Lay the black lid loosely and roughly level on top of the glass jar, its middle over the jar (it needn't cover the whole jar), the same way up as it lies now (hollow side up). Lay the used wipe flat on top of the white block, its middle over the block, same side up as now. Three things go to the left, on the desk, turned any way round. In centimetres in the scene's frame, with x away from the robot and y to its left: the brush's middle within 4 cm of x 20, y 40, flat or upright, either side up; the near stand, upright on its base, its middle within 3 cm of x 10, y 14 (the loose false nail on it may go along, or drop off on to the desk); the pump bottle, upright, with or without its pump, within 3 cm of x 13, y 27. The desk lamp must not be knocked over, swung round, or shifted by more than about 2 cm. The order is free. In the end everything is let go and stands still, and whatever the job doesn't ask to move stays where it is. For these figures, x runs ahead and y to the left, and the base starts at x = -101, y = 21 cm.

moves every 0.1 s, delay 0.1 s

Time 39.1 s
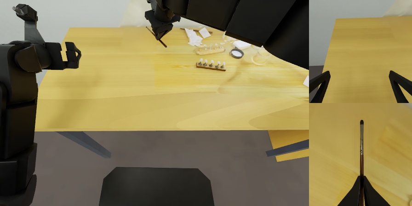C559 R501583371485596523585501552005e569526312 L428574338501557582600500499099e405593240

R487515505
R492520504e484505501
R491523502499501499500e482507500
R490519497
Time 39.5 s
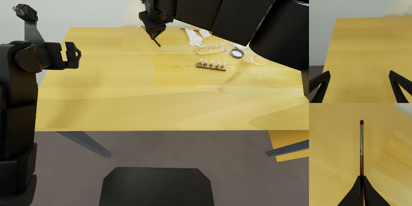C559 R497586375486596525586499551005e562527313 L428574338501557582600500499099e405593240

R491516498
R494515498
R495515497
R495514497
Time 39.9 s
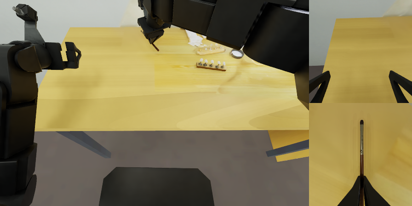C559 R496590375486596524587500550005e560528313 L428574338501557582600500499099e405593240

R494513497
R494513497
R494514497
R494510497
